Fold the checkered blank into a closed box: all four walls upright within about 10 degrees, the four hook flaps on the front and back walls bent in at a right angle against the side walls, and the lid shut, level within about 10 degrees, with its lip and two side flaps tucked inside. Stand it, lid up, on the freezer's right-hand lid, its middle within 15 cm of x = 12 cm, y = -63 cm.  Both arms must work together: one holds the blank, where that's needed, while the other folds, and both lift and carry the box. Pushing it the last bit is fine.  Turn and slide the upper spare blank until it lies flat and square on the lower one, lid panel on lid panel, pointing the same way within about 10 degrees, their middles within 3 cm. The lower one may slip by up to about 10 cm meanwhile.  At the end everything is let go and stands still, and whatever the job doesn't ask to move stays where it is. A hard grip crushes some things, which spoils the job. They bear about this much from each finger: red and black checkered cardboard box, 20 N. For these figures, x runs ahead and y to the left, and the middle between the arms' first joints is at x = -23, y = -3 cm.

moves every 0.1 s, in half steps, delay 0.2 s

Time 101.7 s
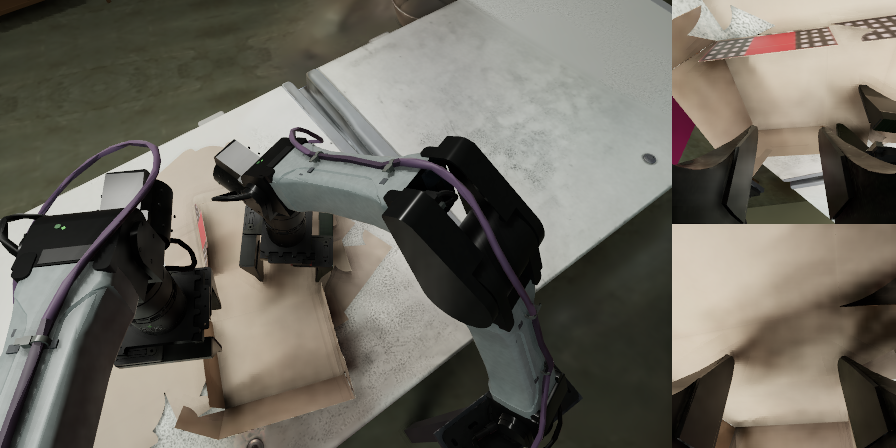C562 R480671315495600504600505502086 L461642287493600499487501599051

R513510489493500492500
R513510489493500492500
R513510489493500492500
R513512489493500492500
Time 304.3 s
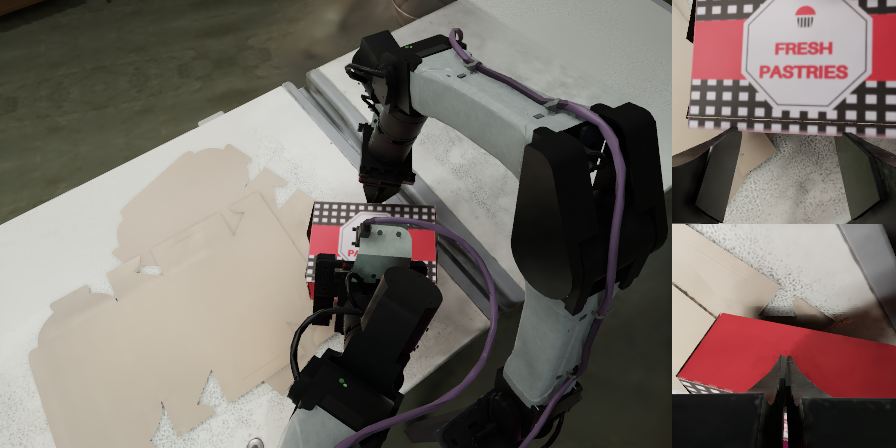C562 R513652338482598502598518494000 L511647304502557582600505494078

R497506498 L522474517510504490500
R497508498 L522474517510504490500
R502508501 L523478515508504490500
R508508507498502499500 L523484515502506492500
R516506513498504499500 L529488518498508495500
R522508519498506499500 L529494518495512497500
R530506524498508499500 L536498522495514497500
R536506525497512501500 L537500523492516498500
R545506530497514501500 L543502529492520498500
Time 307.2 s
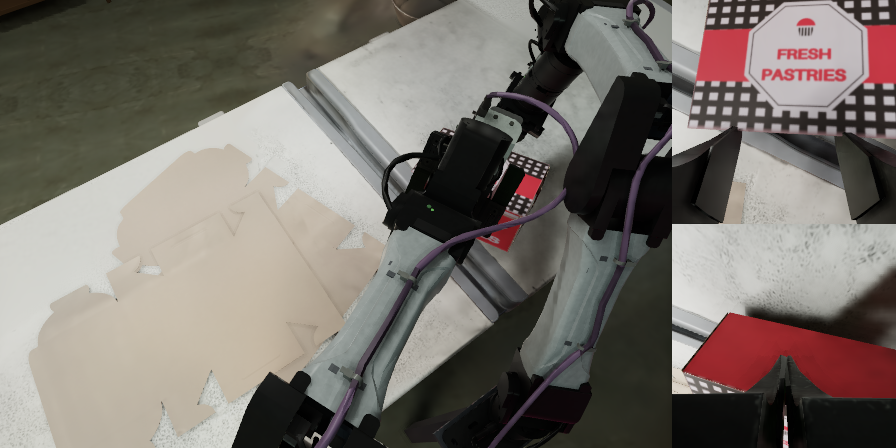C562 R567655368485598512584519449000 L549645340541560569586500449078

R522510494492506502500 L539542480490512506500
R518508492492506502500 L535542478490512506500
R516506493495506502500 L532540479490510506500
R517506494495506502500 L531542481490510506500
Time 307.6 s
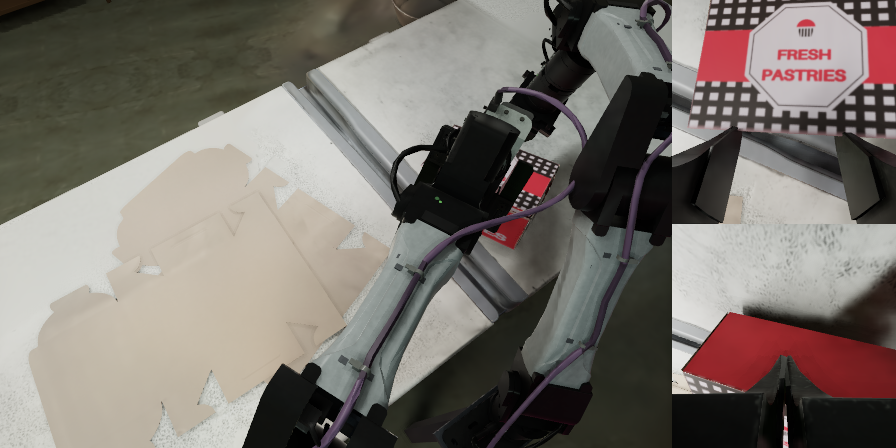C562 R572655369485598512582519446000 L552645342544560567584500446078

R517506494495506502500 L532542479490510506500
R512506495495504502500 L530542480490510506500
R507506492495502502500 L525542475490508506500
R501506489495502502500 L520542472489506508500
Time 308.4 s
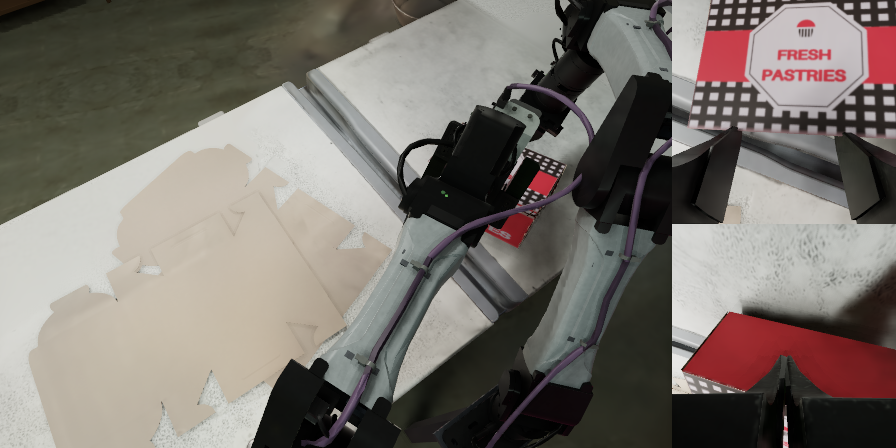C562 R575655370486598513581519444000 L555645343546560566582500443078

R497506494 L516530479491504504500
R496504495 L511518485495504502500
R496504500 L508498493
R497504505 L508482498
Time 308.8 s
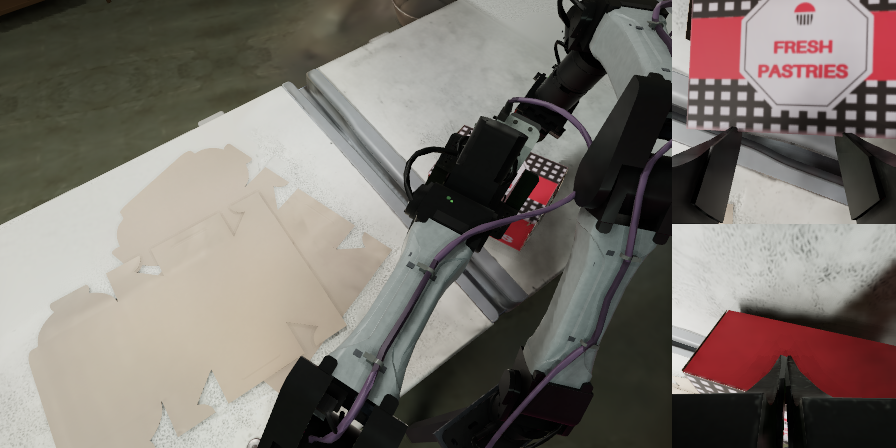C562 R575656369485598511580518443000 L556652341544565562582500442078

R499504506 L507482499
R499502506 L507482499
R499502506 L507482499
R499502506 L507482499
R499500506 L507482499
R499500506 L507484499
R499500506 L507484499
R499500506 L507484499
R499500506 L507484499
R499500506 L507484499
R499500506 L506484501
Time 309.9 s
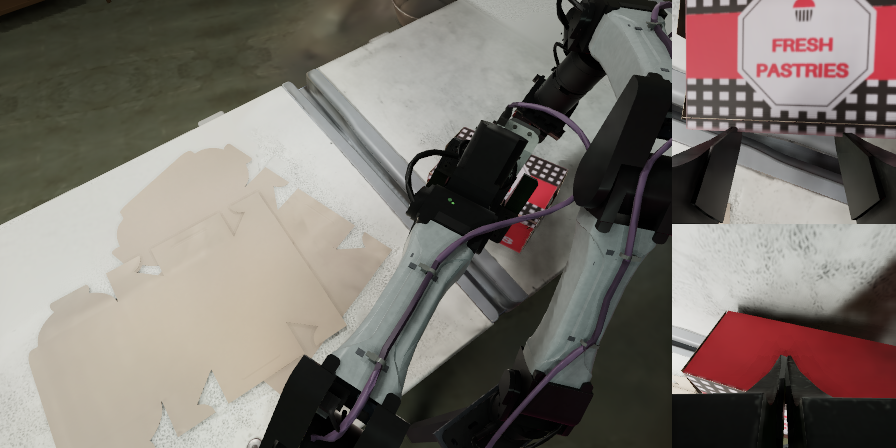C562 R575656368485598510580518443000 L556653340544566561581500442078

R499500506 L506484501
R499500506 L503486502
R500500504 L503486504
R498498503 L500486504
L498488503
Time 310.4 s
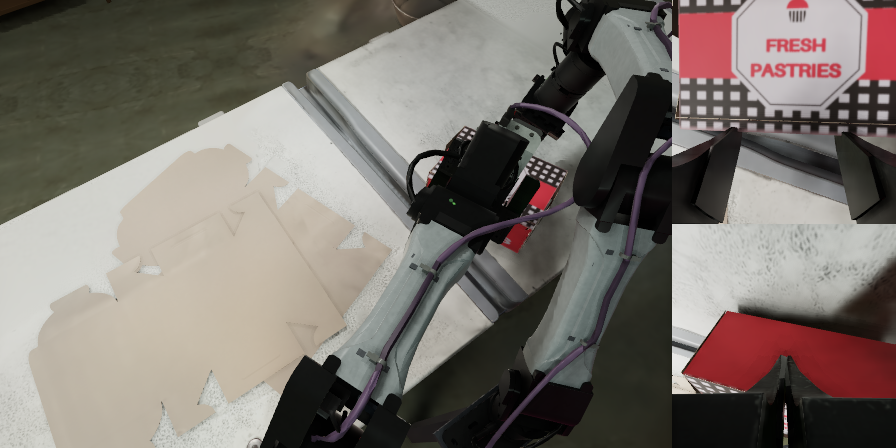C562 R575656368485598510580518443000 L557653340545565561581499441078

L498488503
L498490503
L498494503
hold
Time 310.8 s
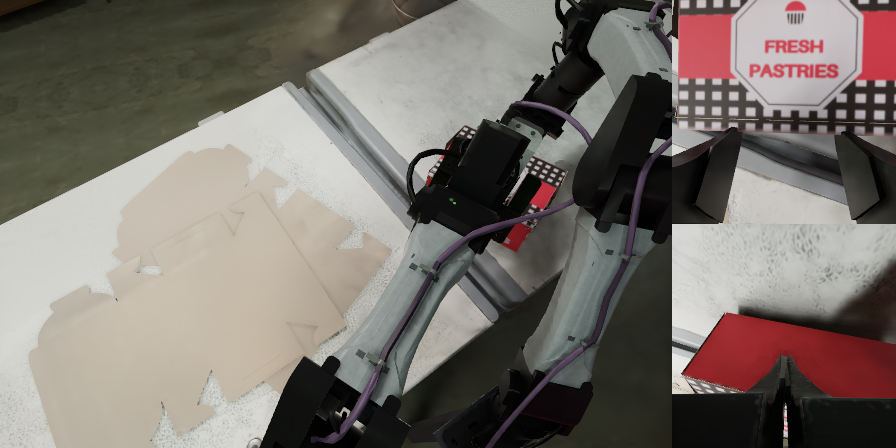C562 R575656369485598510580518443000 L557651340546565561581499441078

L497508501
L497508501
L497508501
R503502499 L500510504
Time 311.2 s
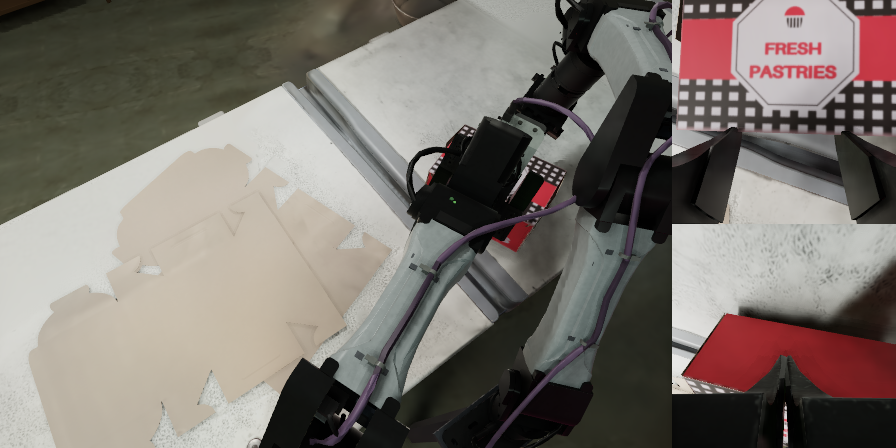C562 R575656369485598511580518443000 L557650340546564562581499441078

R506504501498502499500 L502514505499502502500
R511508504498504499500 L503520511499504502500
R515512506500506500500 L506524515499506502500
R516510504498506499500 L505532512498506503500
R519510504497508501500 L501562507492508507500
R524512506498508499500 L489600503483504514500
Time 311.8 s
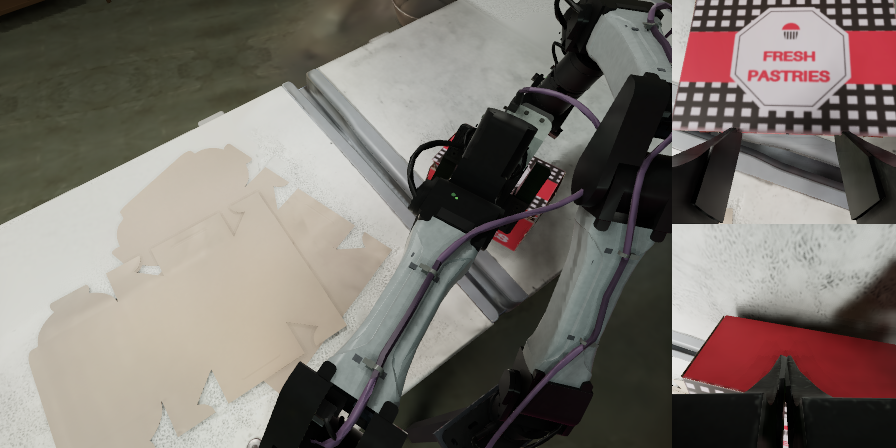C562 R575657370485598511579519442000 L559643342549558564580499440078

R526510507502508497500 L482620504479502518500
R528508504502508497500 L479624504477500521500
R529508505505506496500 L475622504477500521500
R530508503505506496500 L470622497473498524500
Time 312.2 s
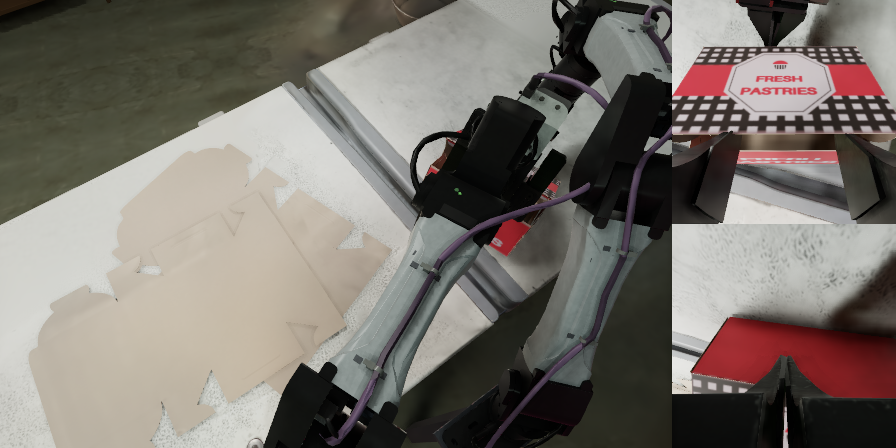C562 R574658370483598509578519440000 L563639345555552565577499436078

R530508503505506496500 L463630488469498526500
R531506506506504494500 L458632486467496527500
R528504507506504494500 L458634486467496527500
R528502504507504492500 L460630489467494527500
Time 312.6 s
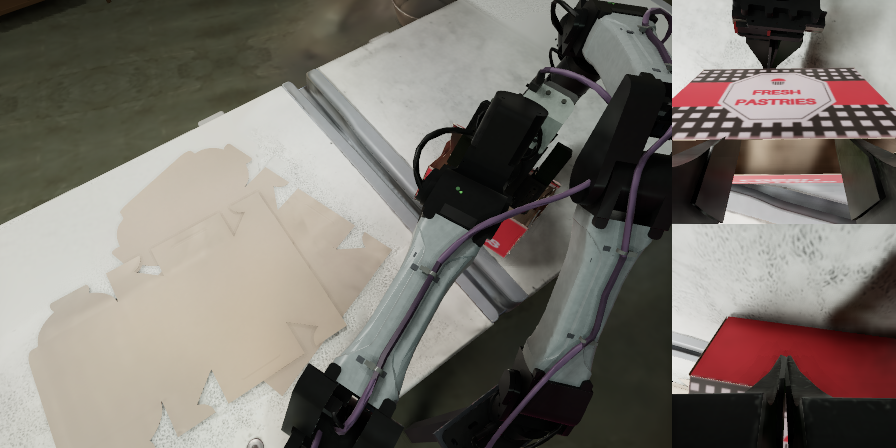C562 R574659369483598508577519439000 L566639348558548566575500434078

R526502503507504492500 L463626493467494525500
R528500504508504493500 L463624493469494526500
R531494510511502492500 L462622495469494526500
R533490514512502491500 L460620494469494526500
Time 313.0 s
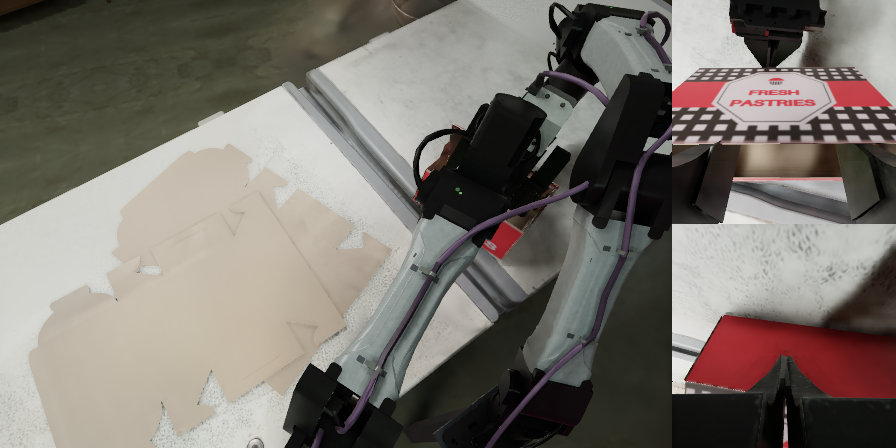C562 R573660368482598506576518438000 L566640347558550565575500434078

R534488517514502492500 L460618494469494526500
R534488517514502492500 L462612490470494525500
R534488517514502492500 L467592489473494524500
R528488516514500492500 L470558492480494519500
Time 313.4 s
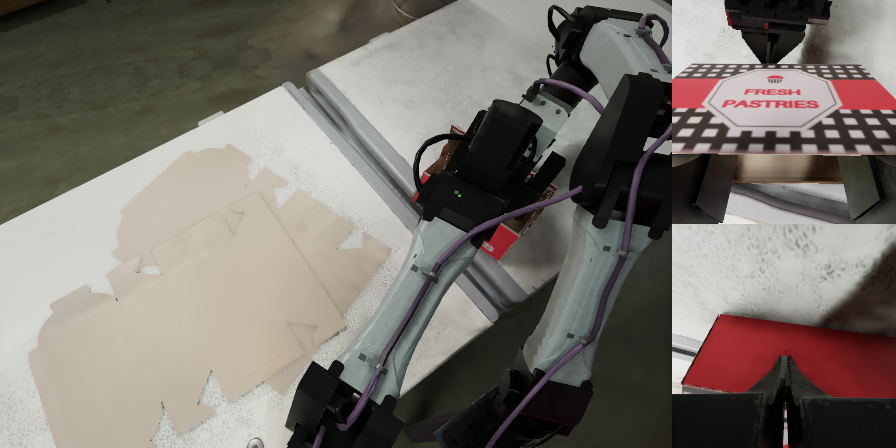C562 R573661367482598505576517437000 L566646347557553563575499434078

R526488515511502492500 L476524498486496513500
R521486512509500491500 L482504504492496510500
R514490508507498492500 L490498506494498506500
R507494504503498495500 L497494505497498505500
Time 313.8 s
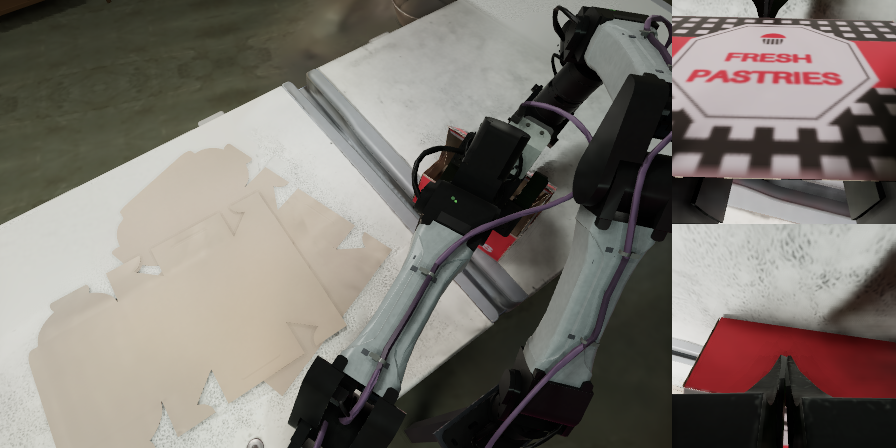C562 R575660368483598509575519437000 L563656345553562559575498434078

R503498502 L503492504
L505492503
L505492503
L505492503
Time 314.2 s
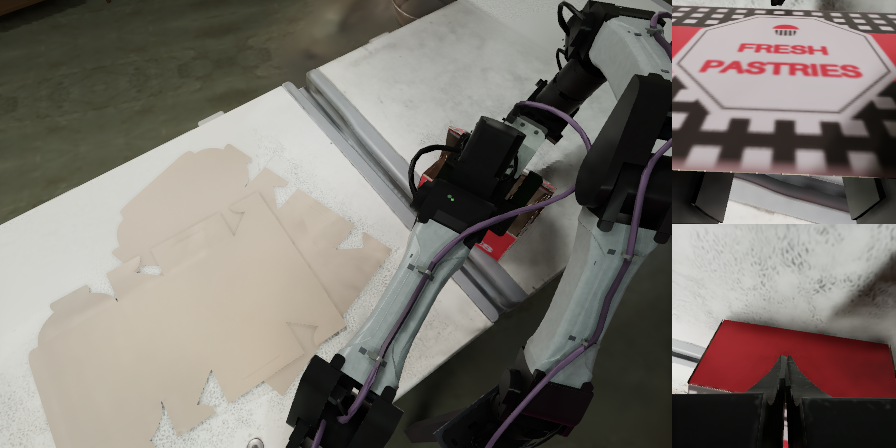C562 R576659369485598511576519438000 L561656345551563559576499435078

L505492503
L505492503
L505492503
L505492503
L505492503
R497504496 L505492503
R498504495 L505492503
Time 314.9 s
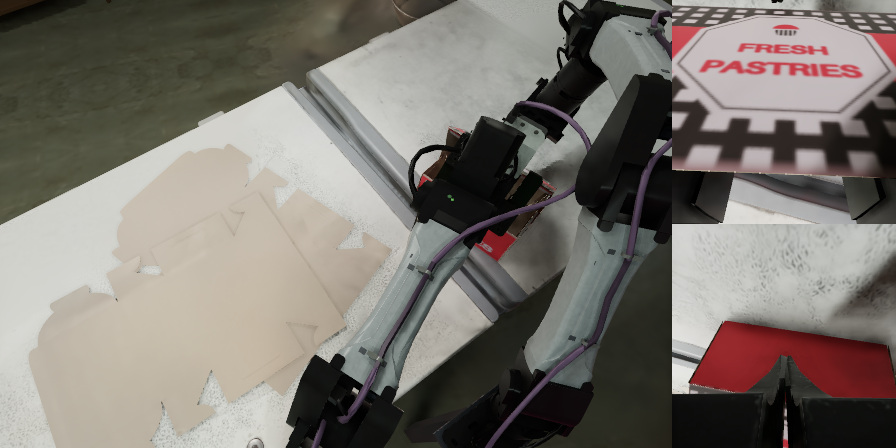C562 R577659370486598512576519438000 L561656345551563559576499435078

R498506495 L505492503
R498504495 L504492505
R498504495 L504492505
R498504495 L503498499501500498500
R497504496 L503502499
R499504497 L500504500
R499504497 L501508498
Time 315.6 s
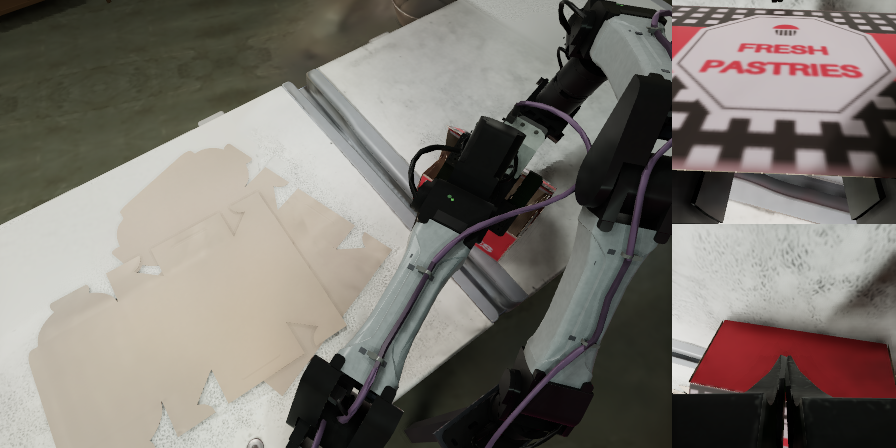C562 R577659370486598512576519438000 L561656345551563559576499435078

R501504498 L501508498
R500504500 L501508498
R500504500
R500504500 L507482508507500495500
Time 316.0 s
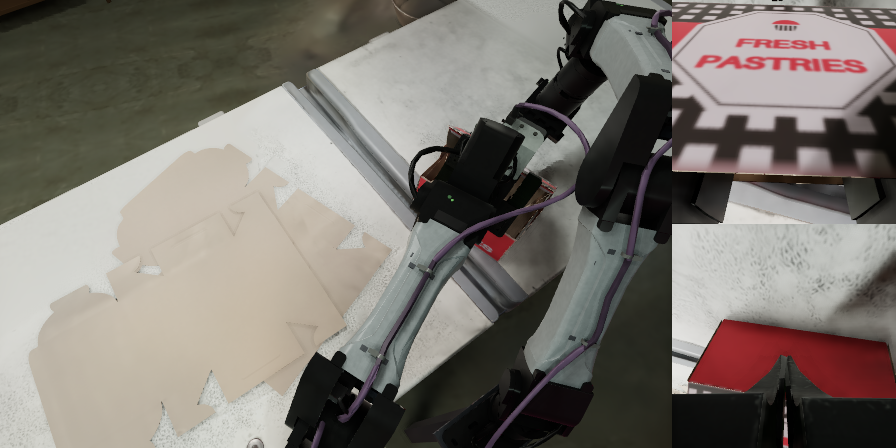C562 R577659369485598511576518438000 L561659344550564558576499435078

R500504500 L509474509507500495500
R500504500 L507478508507500495500
R500504500 L506478506505500496500
R500504500 L504480505
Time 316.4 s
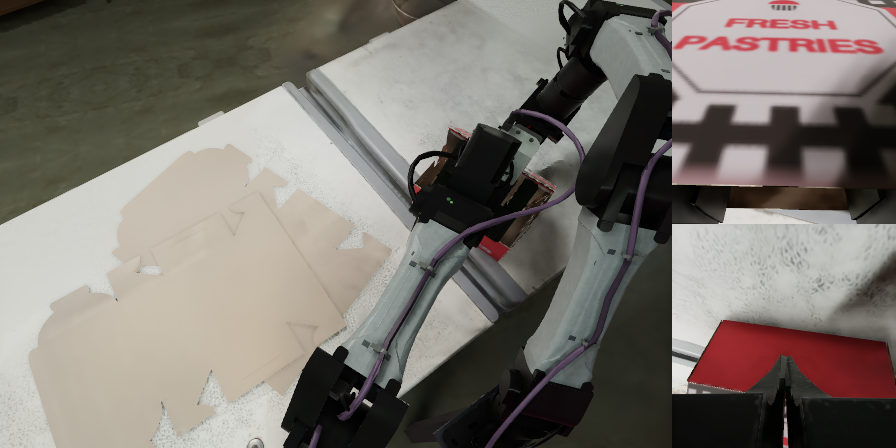C562 R577659369485598511576518438000 L561660344550564558576499435078

L503482504
L503484504
L502490501
hold
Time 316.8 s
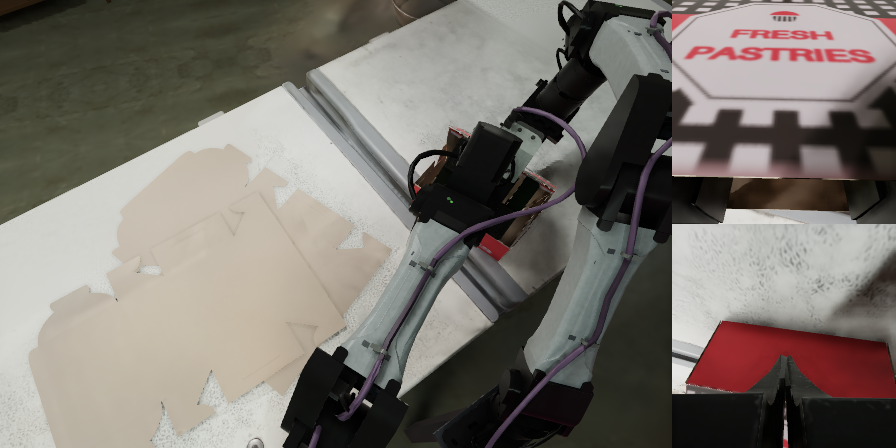C562 R577659369485598511576518438000 L561658345551563559576499435078

L497508496
L497510496
L497510496
L497512496
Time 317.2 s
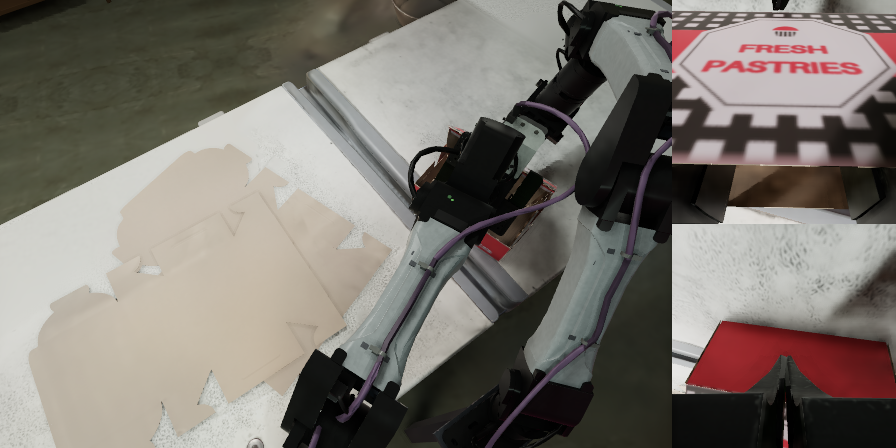C562 R577659369485598511576518438000 L562656346552561560576499435078

L497516496
L497524494
L498522495
L497522496
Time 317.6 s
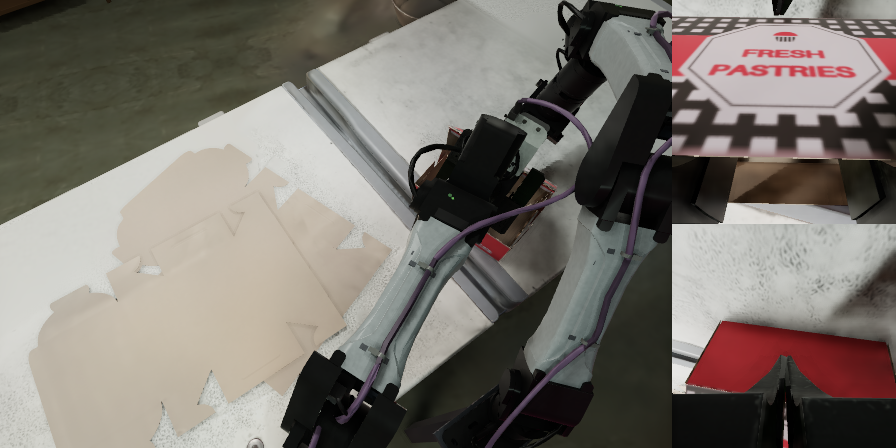C562 R577659369485598511576518438000 L562655346552561560576499435078

L499516497
L498516499
L499516497
L498510499
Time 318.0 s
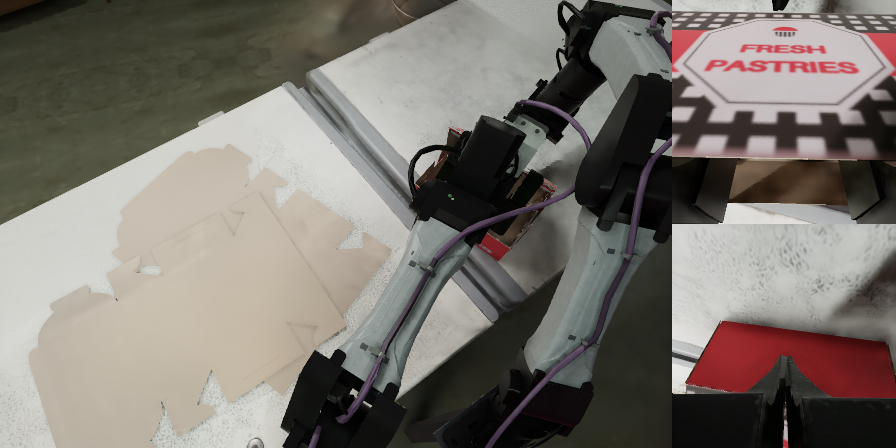C562 R577659369485598511576518438000 L561656345551562560576499435078

L500510500
L501498503
L503494504
L503494504
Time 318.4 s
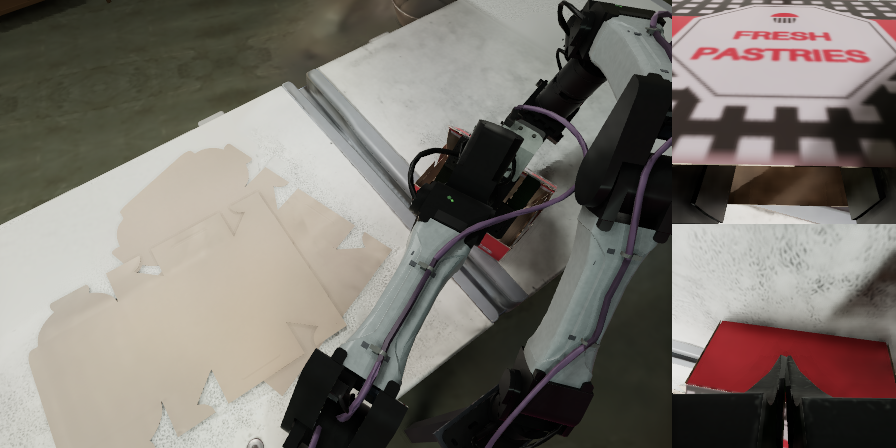C562 R577659369485598511576518438000 L561658345551563559576499435078

L493480492
L484464480502502501500
L468440464504502500500
L464388466516502493500
L458362469525500484500
L457360478532500479500
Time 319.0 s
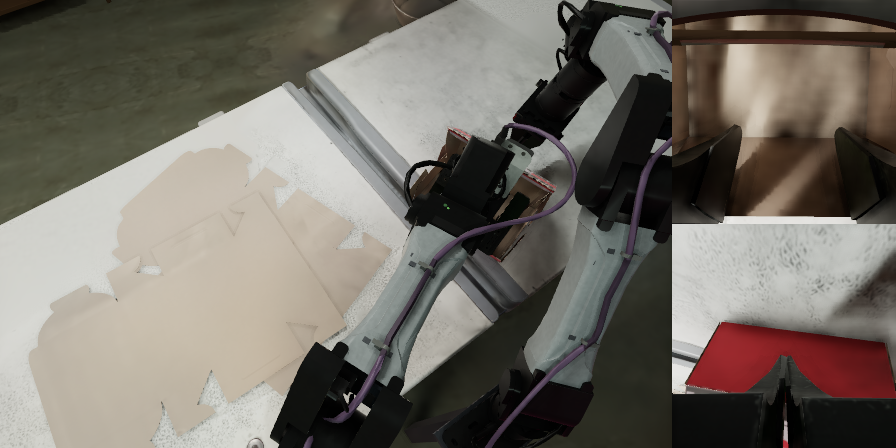C562 R577659369485598511576518438000 L557663337547570553576497435078

L465388492531502481500
L472428493530502480500
L479460488528504479500
L479476479524506481500
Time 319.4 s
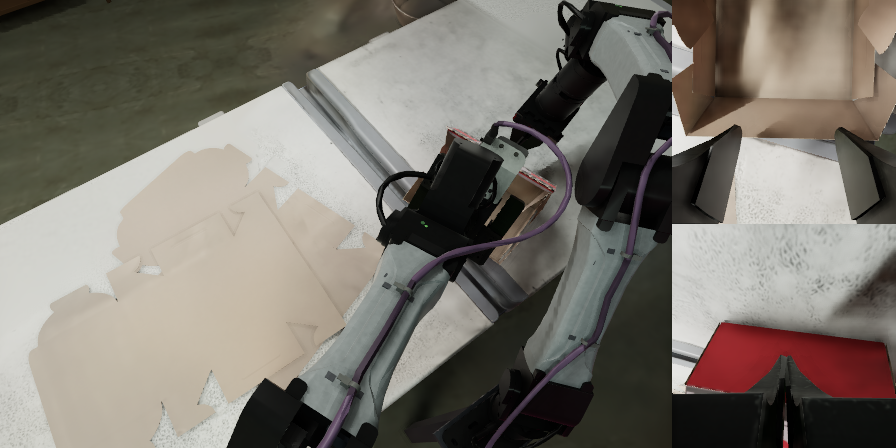C562 R577659369485598511576518438000 L549649331550563560577499437078

L490462492524506481500
L501446510527504481500
L506442517530504480500
L506452515526504482500
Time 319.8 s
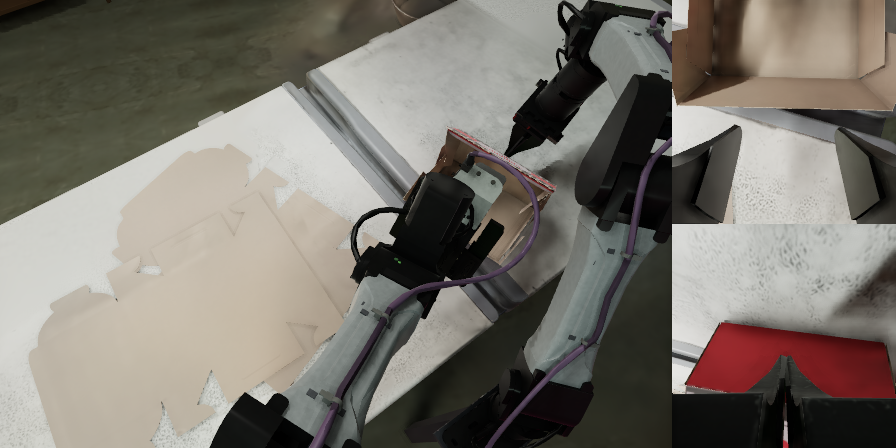C562 R577659369485598511576518438000 L545655326552559562577498436078

L505462512523504483500
L503464511520504484500
L502466508519504486500
L502466508519504486500
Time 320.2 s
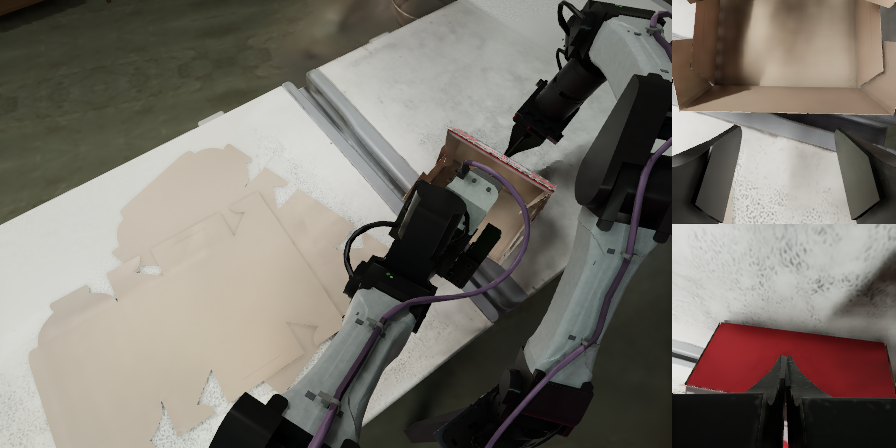C562 R577659369485598511576518438000 L545655327555552566577499436078

L502462508516504488500
L502458508513504489500
L501456510512502491500
L501460507509502491500
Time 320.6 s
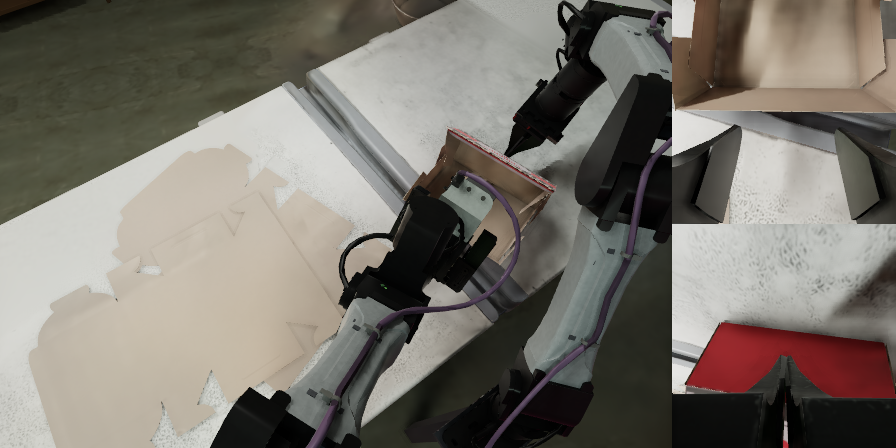C562 R577659369485598511576518438000 L545656327557548567577500436078

L502464505508502493500
L500466504508502493500
L500466504507502495500
L501470503506502494500
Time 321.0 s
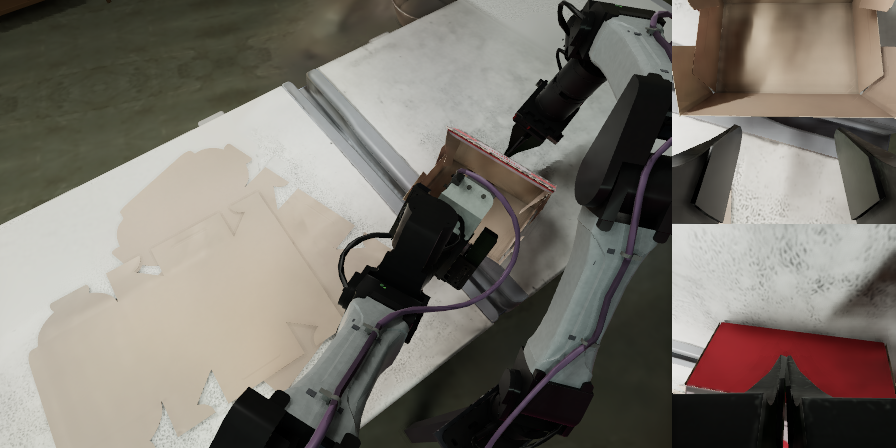C562 R577659369485598511576518438000 L545655327557546568576500435078

L502480501
L503494499
L501506498
L499510497
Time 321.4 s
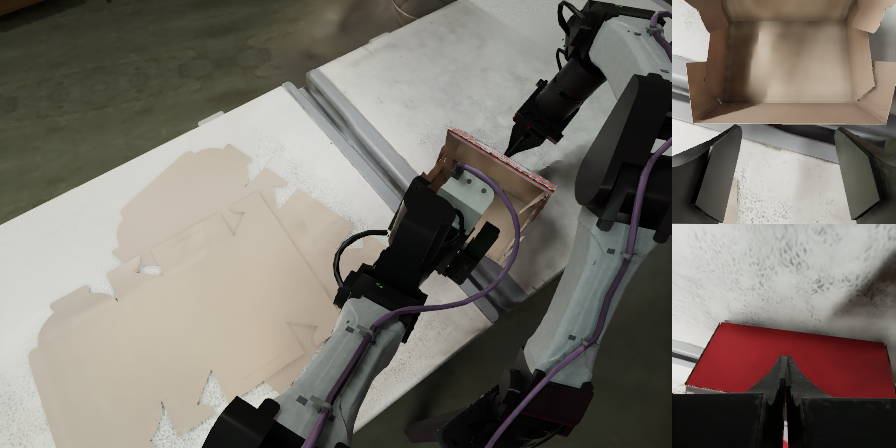C562 R577659369485598511576518438000 L545650328559541569576500435078

L499510497
L498510499
L499508497
L498508499
L498508499
L498508499
L498508499
L498506499
L500506500
L500506500
L498506499
L500506500
L500506500
R529494484500518504500 L503488495493492484500
R559490469500534512500 L506472490486484464500
R585484454498550515500 L508456486482478451500
R595472450502560517500 L510430490483474440500
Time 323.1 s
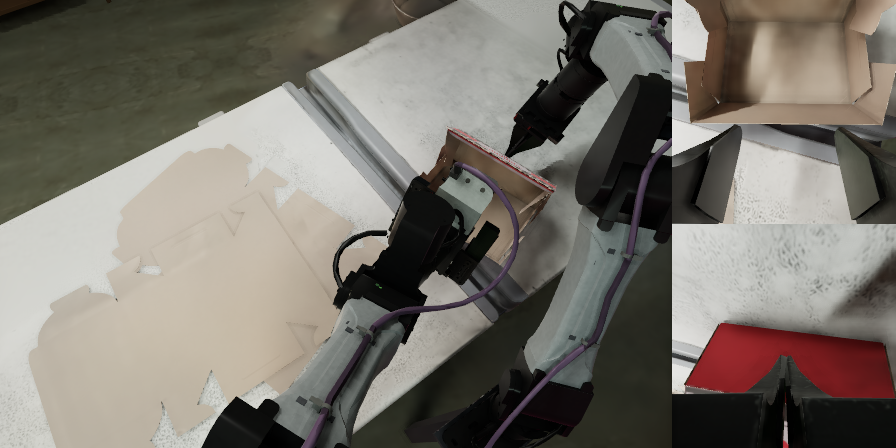C562 R578660369485598510575518436000 L546651327559542569577496436078

R573456456507562520500 L520408505489478434500
R546452459510560524500 L527402517491482431500
R527456460508560527500 L532412525491486431500
R521462462507562529500 L533426523485490432500
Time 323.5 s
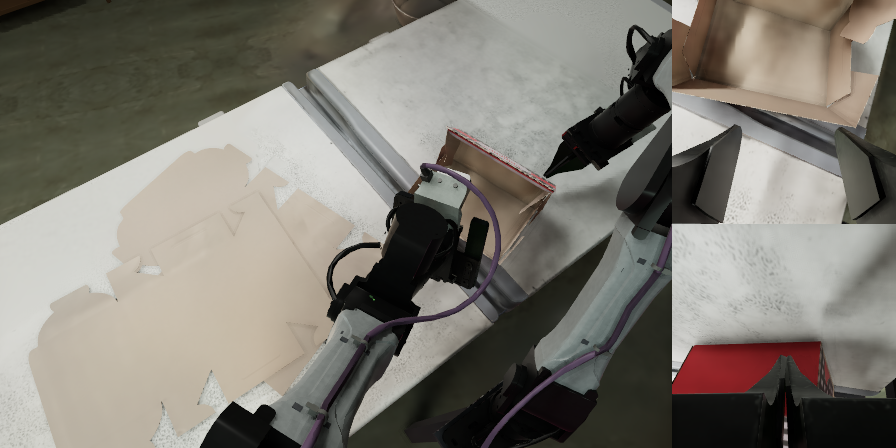C562 R595661359481598510550519416000 L547649325560537570580469448078

R522466460506564531500 L537436523485494432500
R525466459507566529500 L540448522482496433500
R513464457506566531500 L541458525482496433500
R499464456506564531500 L540462527482496435500
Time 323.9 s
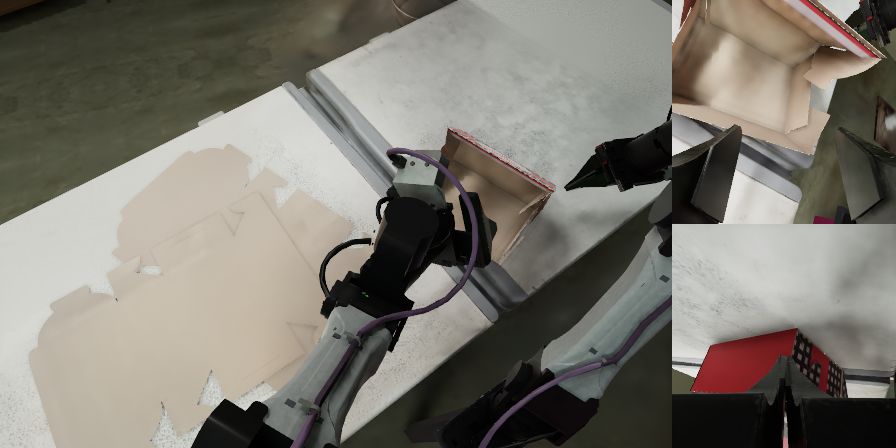C562 R601659351473595515520521404000 L550640327565524572569441458078

R465464453504562534500 L540460527482496435500
R437464449503562536500 L537454528484496434500
R420464446505562537500 L537450528484496434500
R421464449505564537500 L536452525484496434500
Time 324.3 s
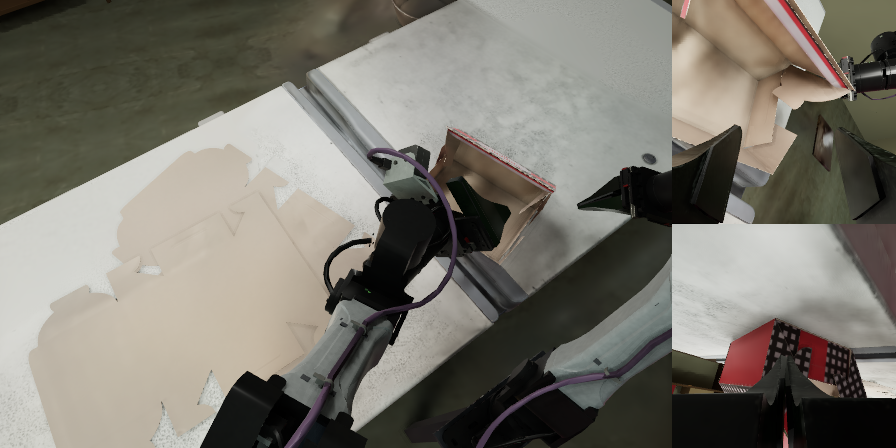C562 R601658340466591522485518403000 L555637330568514572550419469078

R424472476506558535500 L537454523482496433500
R424482501505550532500 L538456521482494433500
R420488520503544531500 L538458521482494433500
R414490523503542531500 L539458520482492435500
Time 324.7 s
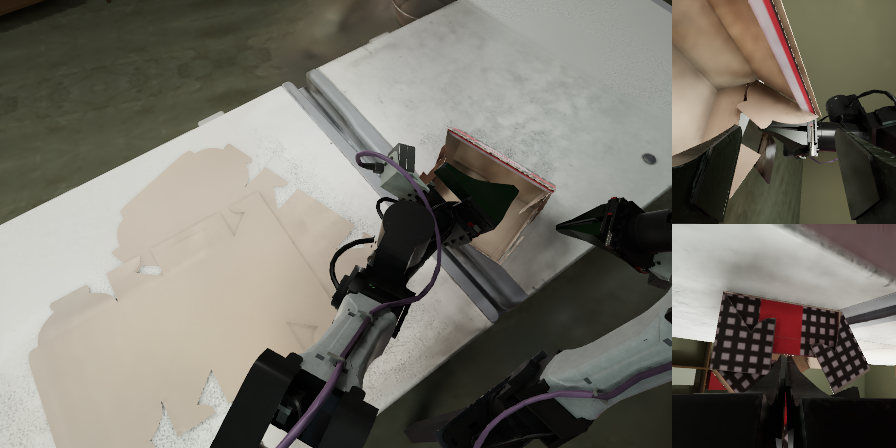C562 R589657330459586529456509411000 L558633333568502573524405481078

R440484521505532524500 L532464513489494450500
R470480520507522516500 L520472509497494469500
R494478519510514508500 L512478507502494480500
R493480512508510507500 L510484508504494489500
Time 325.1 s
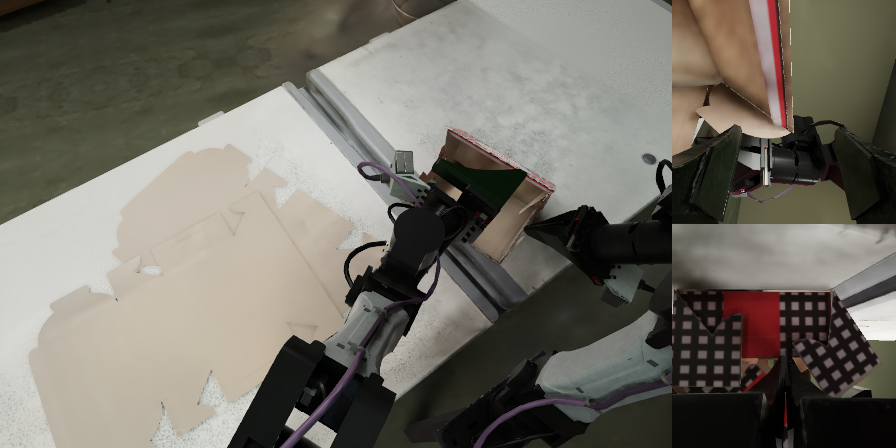C562 R578658331454582533442501419000 L562629335566493575499400492078

R491482509508506507500 L510490506507496492500
R490482506508506507500 L511492504506496494500
R489484503507504504500 L510494503505498496500
R491490500505502503500 L509500500
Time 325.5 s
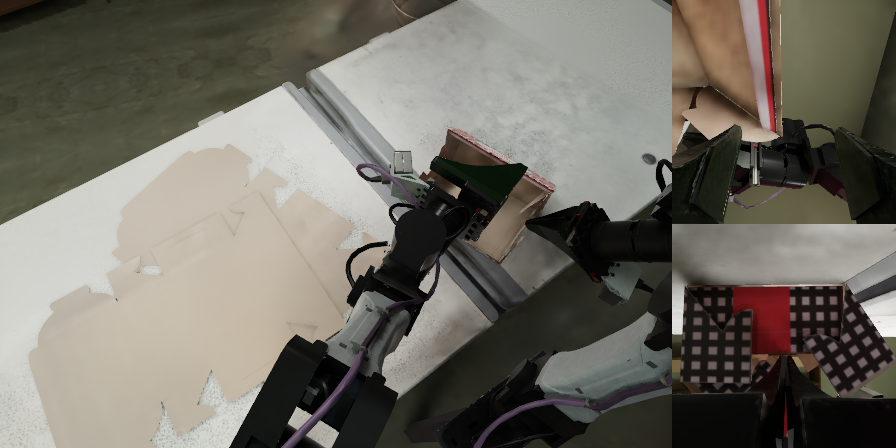C562 R579657332455581537438501421000 L562627336564490576493401492078

R496496500 L504500500
hold
hold
hold
